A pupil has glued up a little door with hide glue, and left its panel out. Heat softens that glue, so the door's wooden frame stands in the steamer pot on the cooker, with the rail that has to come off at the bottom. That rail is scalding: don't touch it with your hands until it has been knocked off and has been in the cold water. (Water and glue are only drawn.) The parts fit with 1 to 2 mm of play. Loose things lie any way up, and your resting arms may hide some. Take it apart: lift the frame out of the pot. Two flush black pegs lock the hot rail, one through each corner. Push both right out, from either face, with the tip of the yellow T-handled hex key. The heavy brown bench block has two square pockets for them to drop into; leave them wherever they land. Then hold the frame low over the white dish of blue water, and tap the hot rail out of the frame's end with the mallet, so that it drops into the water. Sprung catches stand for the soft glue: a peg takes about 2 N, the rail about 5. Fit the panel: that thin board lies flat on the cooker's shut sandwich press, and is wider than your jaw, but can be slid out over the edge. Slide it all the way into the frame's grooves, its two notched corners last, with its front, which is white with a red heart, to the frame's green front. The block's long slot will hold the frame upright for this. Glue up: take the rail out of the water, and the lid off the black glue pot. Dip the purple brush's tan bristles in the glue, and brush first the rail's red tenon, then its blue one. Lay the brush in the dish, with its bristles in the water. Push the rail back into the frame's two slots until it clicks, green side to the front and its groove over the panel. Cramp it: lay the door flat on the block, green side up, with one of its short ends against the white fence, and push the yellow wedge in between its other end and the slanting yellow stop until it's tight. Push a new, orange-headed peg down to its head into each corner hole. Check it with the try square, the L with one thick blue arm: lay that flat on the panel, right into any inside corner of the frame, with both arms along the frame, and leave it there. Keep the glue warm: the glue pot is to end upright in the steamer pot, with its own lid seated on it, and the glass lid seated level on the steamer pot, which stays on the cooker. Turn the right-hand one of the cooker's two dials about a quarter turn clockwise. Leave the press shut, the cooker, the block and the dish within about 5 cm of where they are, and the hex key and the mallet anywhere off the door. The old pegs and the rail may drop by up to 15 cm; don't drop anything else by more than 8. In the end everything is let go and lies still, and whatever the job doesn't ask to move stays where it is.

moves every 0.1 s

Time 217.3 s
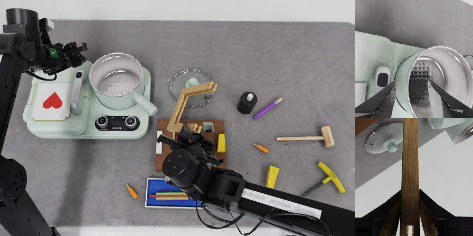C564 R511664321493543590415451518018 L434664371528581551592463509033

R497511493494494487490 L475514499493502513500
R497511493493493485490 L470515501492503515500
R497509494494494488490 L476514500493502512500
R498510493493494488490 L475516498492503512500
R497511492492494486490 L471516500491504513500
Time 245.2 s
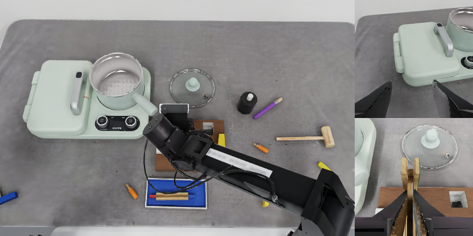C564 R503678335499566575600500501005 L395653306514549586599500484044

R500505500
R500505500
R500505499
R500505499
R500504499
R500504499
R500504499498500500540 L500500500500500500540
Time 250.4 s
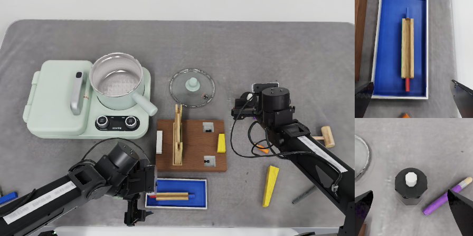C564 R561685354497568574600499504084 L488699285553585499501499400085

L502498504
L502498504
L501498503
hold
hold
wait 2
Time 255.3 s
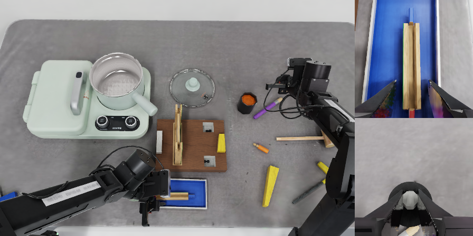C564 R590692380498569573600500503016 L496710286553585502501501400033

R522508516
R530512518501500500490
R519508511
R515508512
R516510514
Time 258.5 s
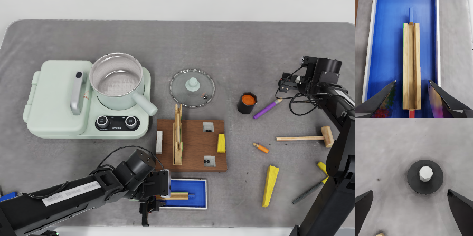C564 R603701382504579561599506486084 L496710286553585502501501400033

R487496484487517506500
R487496483486518506500
R487496483486518506500
R487498483485518506500
R487502481484518506500
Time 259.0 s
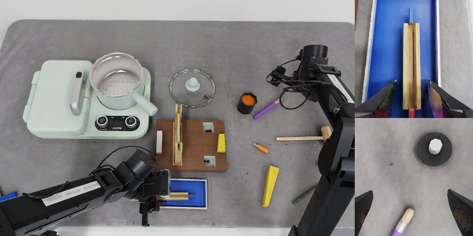C564 R596699377508590543591511460084 L496710286553585502501501400033

R487501480484518506500
R487500480485517506500
R487499480485517505500
R487499480484518505500
R487499481485517504500
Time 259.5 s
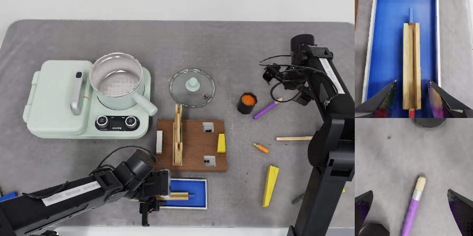C564 R589698372506598520577508437084 L496710286553585502501501400033

R490499482487514504500
R492499484489512503500
R496500489493508502500
R496500490494506501500
R496500491494506501500
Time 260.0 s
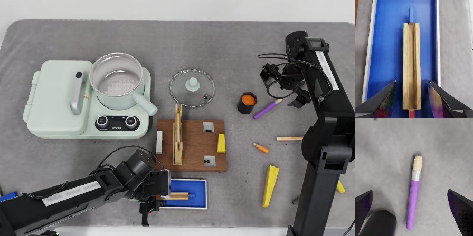C564 R585697368503600508568504426084 L496710286553585502501501400033

R495499491493506501500
R495499490493507502500
R495499489493507502500
R496500491494505501500
R498500493496503500500
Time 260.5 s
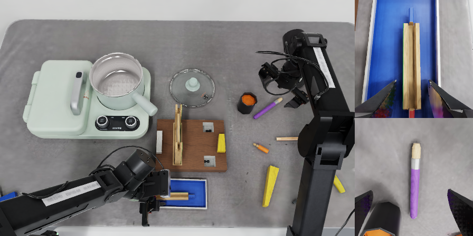C564 R583697366500600501562501421084 L496710286553585502501501400033

R500500495497502499500
R502500496
R502500496
R502501496
R502501497
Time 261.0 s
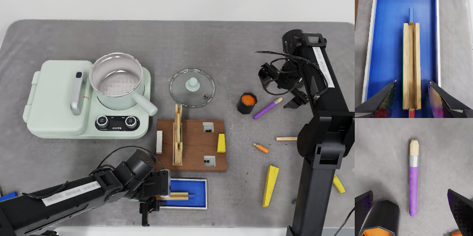C564 R583697365500600500561500420084 L496710286553585502501501400033

R502500498
hold
hold
hold
hold
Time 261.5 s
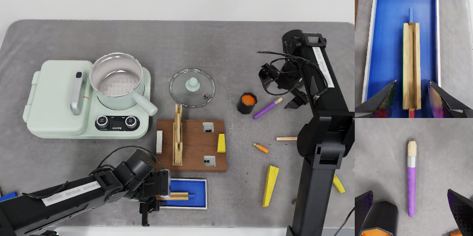C564 R583697365501600499560499420084 L496710286553585502501501400033

R500511499500500500460
R500520499501500500460
R500516502502500500470
R500510505503500500489
R500509504
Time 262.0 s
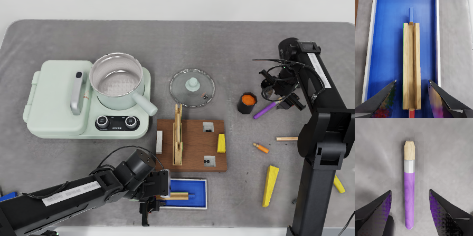C564 R583705364501600498560498420042 L496710286553585502501501400033

R500510502
R500506502
R500505502
R500505502
R500505502
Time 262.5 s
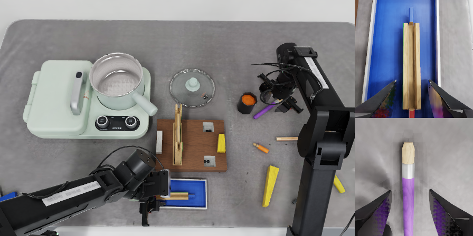C564 R583709364501600498560498420042 L496710286553585502501501400033

R500506502
R500507502
R500504502
R500501502
hold
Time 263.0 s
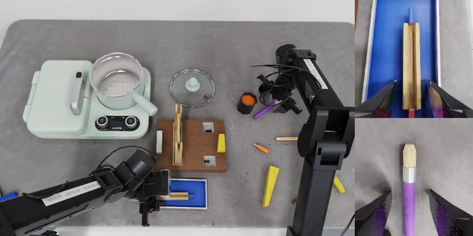C564 R583711364501600499560499420042 L496710286553585502501501400033

hold
hold
R500501501500500501460
R500501501500500501460
R500500501500500501473
R500500500500500500488
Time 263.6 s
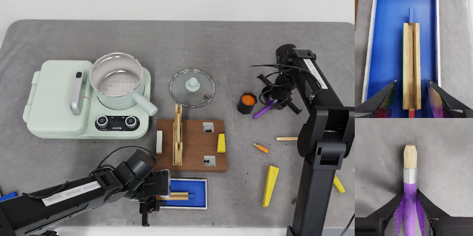C564 R583711365500600500560500420012 L496710286553585502501501400033

R500500500500500500488
R500500500500500500488
R500487498500500501490
R499473497500500502490
R496468493500502507490
R493468490501503511490
R491476485500504515490
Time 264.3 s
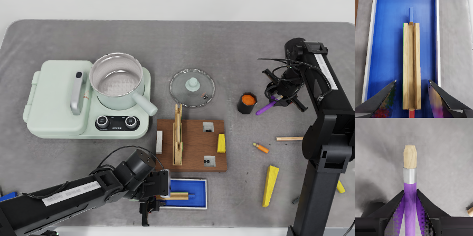C564 R582701362491600500558505418012 L496710286553585502501501400033

R489482482500506518490
R486485481500506521490
R485484483500506522490
R485483486501507522490
R485483488501507521490
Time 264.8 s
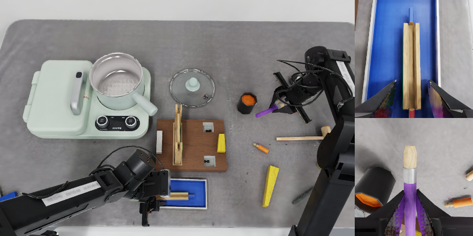C564 R578695353460592501544520412012 L496710286553585502501501400033

R484483491501507521490
R484483493501506522490
R483483496501506522490
R483482499501507522490
R482481502502507522490
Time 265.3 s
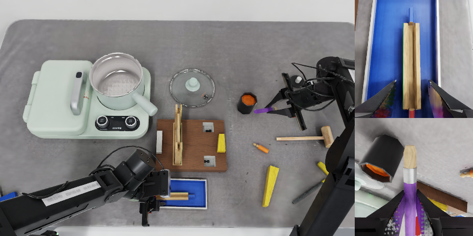C564 R572690350433574507525531408012 L496710286553585502501501400033

R483481504502507523490
R482481508501507523490
R482481510501507523490
R482482512501506523490
R483483513501506521490
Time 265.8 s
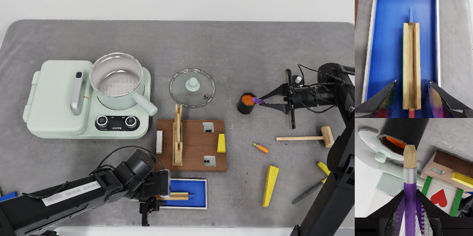C564 R565684354414548516503537407012 L496710286553585502501501400033

R488487509500504515490
R489489509500504513490
R489490509500504513490
R489490509501503512490
R491489507501502510490
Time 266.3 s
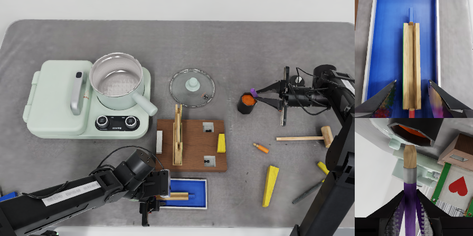C564 R562682358408532522491535407012 L496710286553585502501501400033

R493492506501502509490
R493495505501502508490
R493496505502501508490
R493495505502501508490
R495494504502500506490
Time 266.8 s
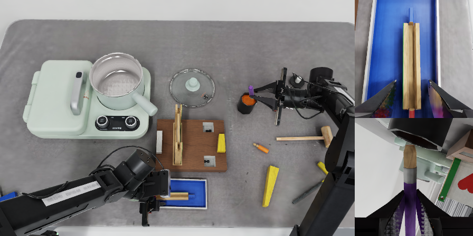C564 R560683360406524525484534407012 L496710286553585502501501400033

R496493502502500504490
R497492500502499503490
R497493499
R497492499
R497493499
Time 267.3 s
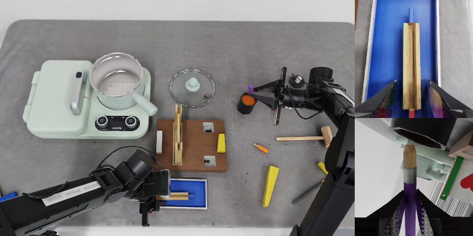C564 R559683361406521525483534407013 L496710286553585502501501400033

R498495499
R499496500
R500497500
hold
hold
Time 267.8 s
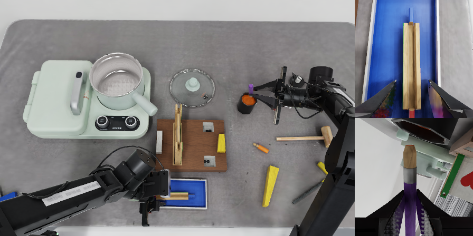C564 R559681361405520525483535408013 L496710286553585502501501400033

hold
hold
R500506500
R500511500
R500511500
R500512500498501500490
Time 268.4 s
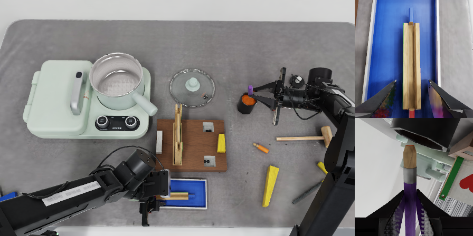C564 R559683361405520525483536408013 L496710286553585502501501400033

R500511500
R499511500
R499511500
R500512499
R501512500
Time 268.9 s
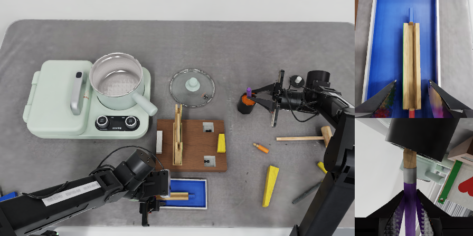C564 R559686361405520525483535408013 L496710286553585502501501400033

R500511500
R500509500
R500506499
R500506499
R500505499
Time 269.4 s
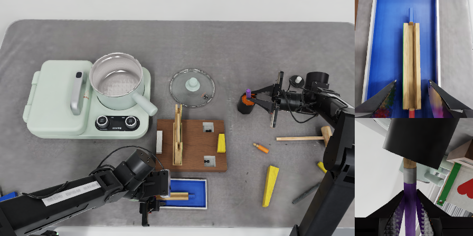C564 R559688361405520525483536408013 L496710286553585502501501400033

R500505500
R500505500
R500504500
R500503500
R500502500
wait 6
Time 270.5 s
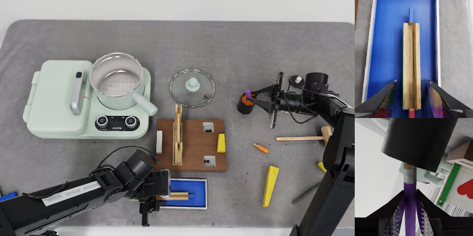C564 R559688361405520525483535408013 L496710286553585502501501400033

L500500500500500500467
L500500500500500500467
L500500500500500500482
L500500500500500500484
L500500500500500500484
L500500500500500500484
R498488497500500499490 L497487502499499500490
R495475494501500498490 L495473503498498499490
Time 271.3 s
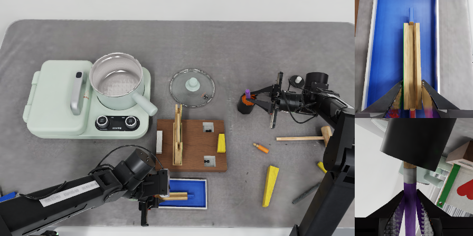C564 R558687360406522526483534408013 L495708286553585502502501400018

R484467486505498496490 L489467508496495495490
R474466480510495495490 L482470510494493492490
R470474478511494495490 L479478511492492492490
R471479479511494495490 L481481512492493491490
R473482480511495494490 L482483512493494491490
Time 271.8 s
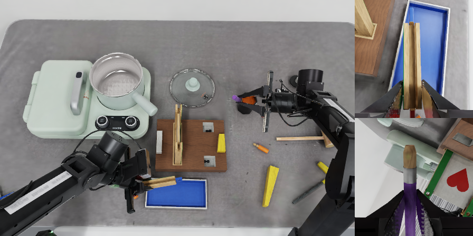C564 R546677350407529522494546411013 L486697293562579502516490402018

R472481479512495494490 L483482512493494491490
R472481479512495494490 L484482512493494490490
R472481480512495494490 L484482512493494490490
R482485488509496497490 L490487507496497493490
R482485488508496497490 L492487507495497493490
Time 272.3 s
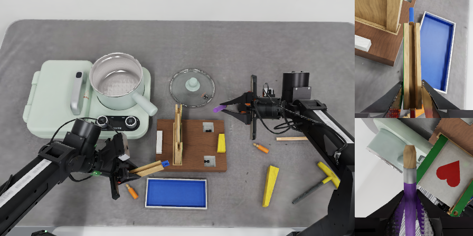C564 R534671341409536520505557418013 L479691298570571501524478406018

R478485483509496495490 L490485510493495491490
R470480478512494495490 L488482514493494490490
R482485487509496497490 L493487508496497493490
R482486488508496497490 L496487507495497492490
R478485483510496495490 L495484510493495491490
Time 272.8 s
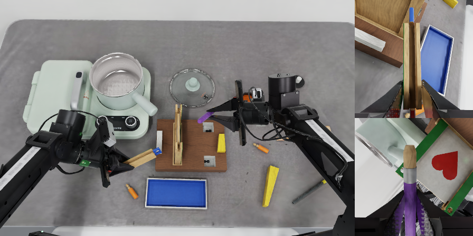C564 R523667333411543518516565426013 L474686304577563502530466411018

R471481477512494495490 L494481514492494489490
R482485487509496497490 L497486509495497492490
R482487488508496497490 L501486508494497492490
R477484483510496495490 L502483511493496491490
R471478478512494495490 L502480514492495489490
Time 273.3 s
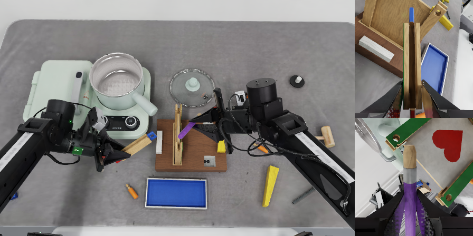C564 R511662324415549517528571435013 L473680310584554503532453418018

R482482488509496497490 L502485509494496492490
R483484488509496497490 L506485509493497492490
R477483484510496496490 L509482512492496491490
R471478479512494496490 L512479515491495489490
R482482488509496497490 L509484510494497492490
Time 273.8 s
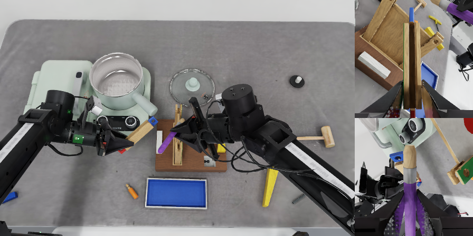C564 R500657316418554518538575446013 L476674315590544503532440426018

R483484488509496497490 L513484511493498492490
R477483483510495496490 L518481513492497491490
R471480478512494495490 L523477516491497489490
R482484488509497497490 L515483512494498492490
R494490497505499500490 L518483512494498492490
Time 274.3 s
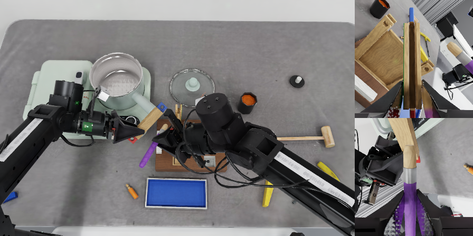C564 R491653309422559519547577457013 L483667321594534503528429436018

R500493502 L525481514492498492490
R499492501502498502490 L530478515492498491490
R499492501502498502490 L520483512494499493490
R499491500502498502490 L516485510496499494490
R498492500 L516488509496499495490
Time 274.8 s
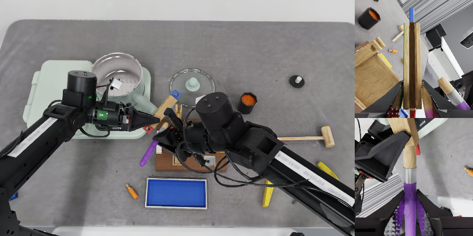C564 R491652309421559520547578458013 L493661326597525502522420444018

R499495500 L516487508497500495490
R500497500 L513489508497500496490
R500497500 L511490507498500497490
R499498500 L509492505
L507493505500500498490
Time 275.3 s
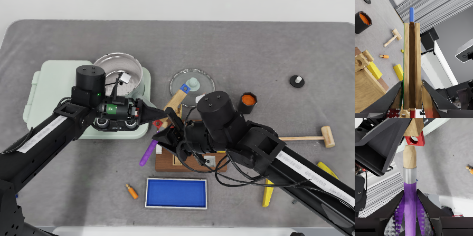C564 R491651309421558520547578459013 L499658328598520501518416449018

L507494506500499498490
L507494506
L507493506500499498490
L505495505
L503496504
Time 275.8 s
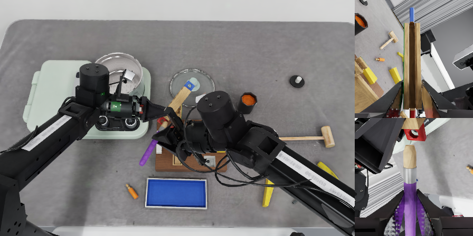C564 R491651309421558520547579459013 L501657329598518501516414451018

L501497504
L500498504
L500498504
L500498503
L500499502
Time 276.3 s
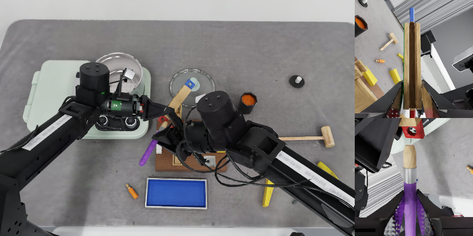C564 R491651309421558520547579459013 L502656329598518501516415450018

hold
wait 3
R499503502500501501490
R498506505501502502490
R498510506
R499511506
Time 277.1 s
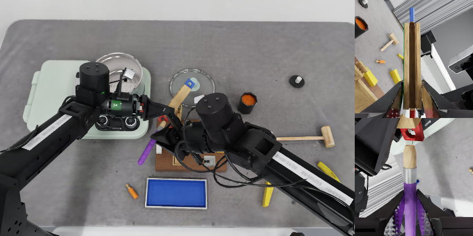C564 R490653310420556521545580460013 L502656330598518502516415450018

R498508506
R498506506
R497502505
R496499505
R497499504 L501499498
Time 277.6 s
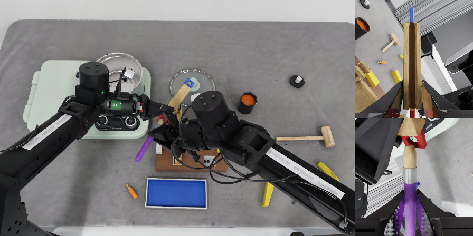C564 R488654313420555521545580460013 L501657330598518502517415450018

R498500502 L501499498
R501502500 L501499498
R503503498 L500499498
R506505497 L500499498
R507506497
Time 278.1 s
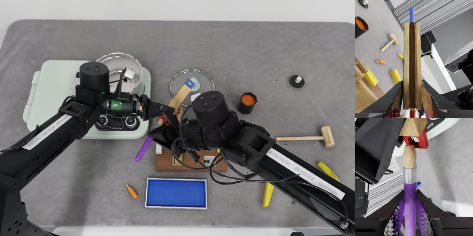C564 R488654312419555521544580460013 L502656330598518502516415450018

R505505498
R504504500
R503503500
R503504500
R503503500
R503504500
R502504500
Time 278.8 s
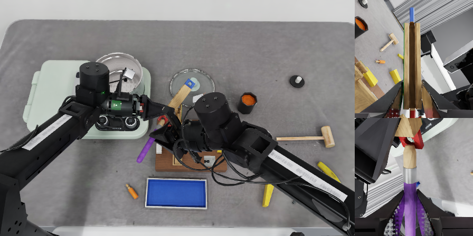C564 R489654312419555522544580460013 L502656330598518501516415450018

R502503500
R501503500
R501503500
R501503500
R501502500
R501502500
R501502500
R501502500
hold
R504488498498499499490
R508474496497499499490
R511460503496497502490
R512453509496495506490 L500502501
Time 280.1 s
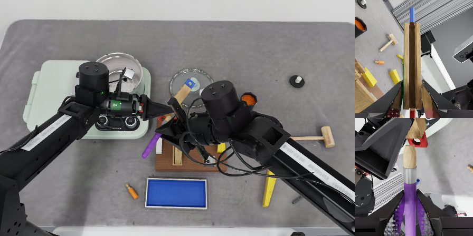C564 R493646313421558519545577455013 L502656329598517501516415449018

R517456518494493508490 L500503501
R521462522492491508490 L500503501
R522474523492491508490 L500502501
R521484521492490508490 L500502501
R515489516495491507490 L500502501
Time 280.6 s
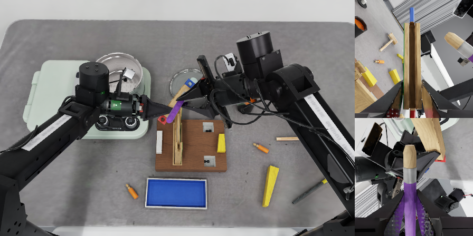C564 R505636327415553504542572445013 L502656329598517501516415450018

R514498515496492508490
R513503515496492508490
R513506517497494507490
R504503509500495506490
R497499505503496505490
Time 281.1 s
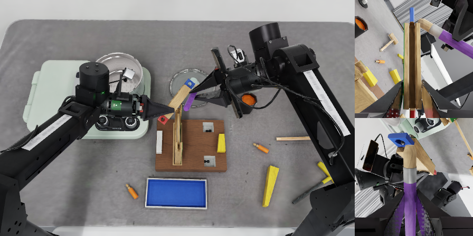C564 R511641333412548495541569441013 L502656330598518501516415450018

R494498504504497504490
R494501506504497504490
R493499505504497504490
R493497505504498504490
R491493504504498504490 L501499498
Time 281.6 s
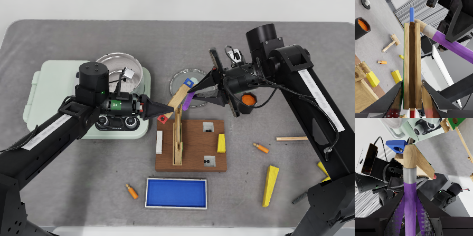C564 R510644335412547495541570441013 L501657330598518503518415450018

R490491504503498503490 L501498497
R490490504504498503490 L502498497
R490490502504497504490 L502498496
R493491501505497504490 L503498495
R495492499505497505490 L502498495
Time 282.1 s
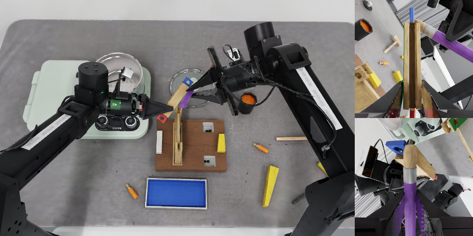C564 R510644336413548495541568439013 L501657331598519504518415450018

R497493498505496505490 L502498495
R498493498505496505490 L502498496
R497493498505497504490 L501498496
R496493500505497504490 L501498497
R495493501505497503490 L500498499
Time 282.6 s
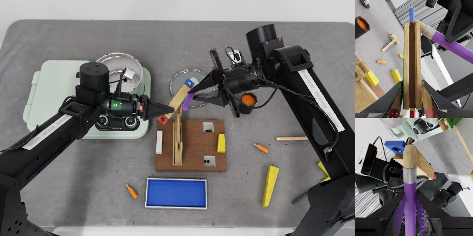C564 R511644335412547494541569440013 L502657330598518502517415450018

R495493502505498503490
R495493502505498503490
R495493503505498504490
R495494502505498503490
R496495501504498503490
